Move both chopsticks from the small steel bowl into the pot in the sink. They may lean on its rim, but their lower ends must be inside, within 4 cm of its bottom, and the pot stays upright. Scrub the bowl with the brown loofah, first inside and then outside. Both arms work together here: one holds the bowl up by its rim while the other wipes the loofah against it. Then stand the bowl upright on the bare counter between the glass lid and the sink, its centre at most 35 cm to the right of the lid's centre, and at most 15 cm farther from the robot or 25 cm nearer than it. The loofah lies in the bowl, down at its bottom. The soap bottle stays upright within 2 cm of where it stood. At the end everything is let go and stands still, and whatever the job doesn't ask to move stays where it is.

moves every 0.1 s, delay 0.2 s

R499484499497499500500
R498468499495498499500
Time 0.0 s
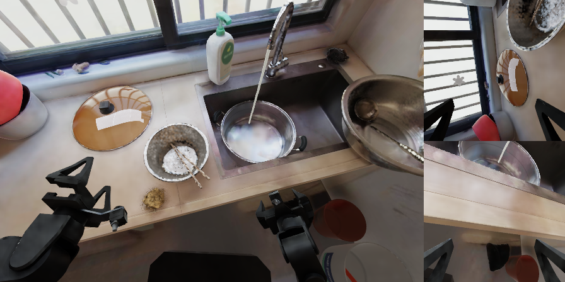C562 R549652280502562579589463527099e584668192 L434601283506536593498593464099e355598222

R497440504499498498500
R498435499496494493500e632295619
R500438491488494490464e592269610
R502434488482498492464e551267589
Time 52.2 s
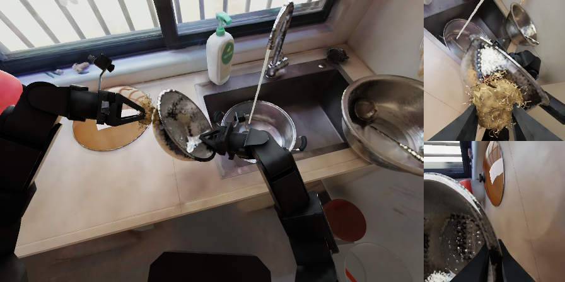C562 R489621317410530530528595488009e573642251 L460589316585551515550434445037e374595251

R499498499 L500501491504495502490
L501500483508493504490
L503500474511493505490
L508501468512493505490e488505483
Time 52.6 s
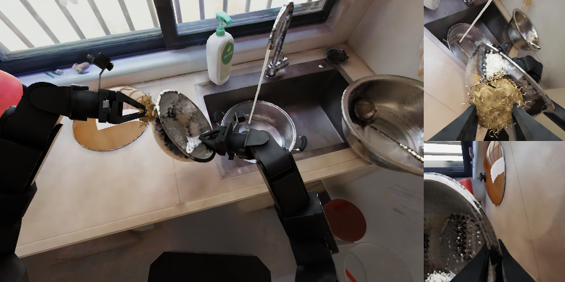C562 R489621316409530530528595489009e573642251 L460588316582550526556436446037e373596250

R501501502 L511504465512494506490e490506486
R501501502 L515504464513495505490
R501501502 L515504466512496505490
R501501502 L515508468510497506490
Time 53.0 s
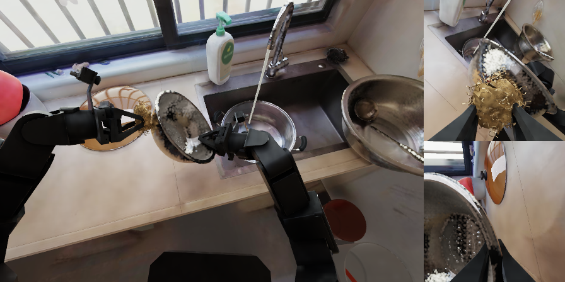C562 R488621316409530529528595489009e573642251 L460587309575548545566447447037e369597245

R501501502 L513509476506498505490
R501501502 L509510484503500503490
L503506495500501502490
L498506502497502501490
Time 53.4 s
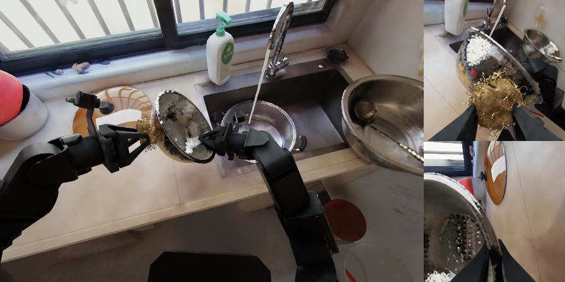C562 R488620316409530530528595489009e573642251 L464588300570545556571457445037e368597244

L494504511493504499490
L490502520489505498490
L485502529486505497490
L485499534485506495490
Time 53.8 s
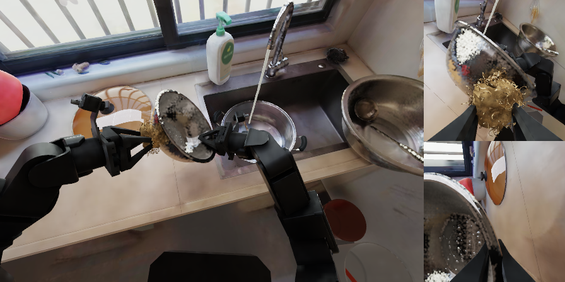C562 R489621316409530530528595489009e573642251 L465588299574547549567456440037e368597244

R499499498 L486498537485506494490
R498497497 L485500539485505494490
R498497496 L487501536486504495490
R498496495 L490502533488503496490
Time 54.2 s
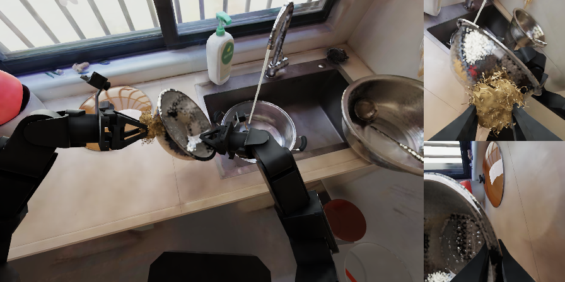C562 R489622318410531531528595487009e573642251 L462589307581551528557444440037e370597247

R498496496 L495503523491502497490
R498497496 L497503517493501498490
R498498497 L499502506497500500490
R499499498 L500499501500498500490
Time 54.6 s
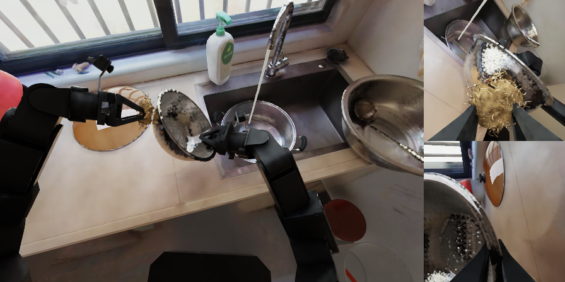C562 R489621317410530530528595488009e573642251 L460590316584551517551434445037e374598252

L502498491505495502490
L502497483508493504490
L505498473512493506490
R501502502 L509499469513493506490
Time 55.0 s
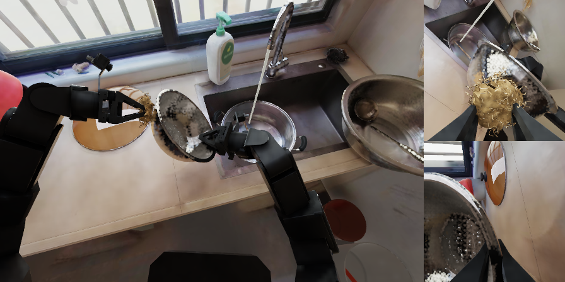C562 R488620316409530529528596489009e573642251 L459589316583550526556436447037e373597250

R501503503 L512503464513494506490
R501503503 L515504463513495506490
R501503503 L516506465511497506490
R501503503 L517508468509498505490e499504498
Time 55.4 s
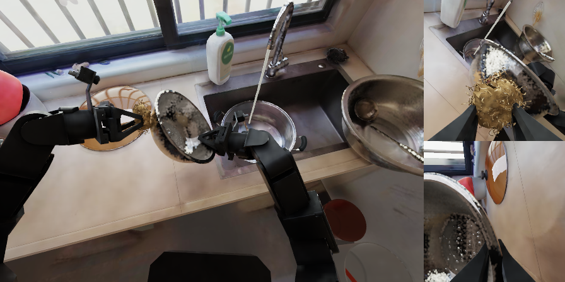C562 R488620316409529529528596490009e573642251 L460587310575548546567447447037e369596245

R501503502 L514510476506499504490e501505500
R501503502 L511510482503500503490
R501503502 L506505493500502501490
R501503502 L503504500497504500490
